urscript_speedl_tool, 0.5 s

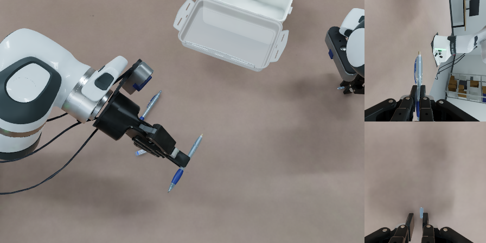R 422 783 473, 0 100 0, -18 0 98, 17. L 5 639 226, 80 41 -43, 32 -91 -26, 8. Camera 799, 1 90 43, 100 -1 0

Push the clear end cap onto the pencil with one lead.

speedl(in_tool([0.000, 0.000, 0.000, 0.00, 0.00, 0.00]), a=5) # right
rq_move(207) # right
speedl(in_tool([0.000, 0.000, 0.000, 0.00, 0.00, 0.00]), a=5) # left
rq_move(239) # left
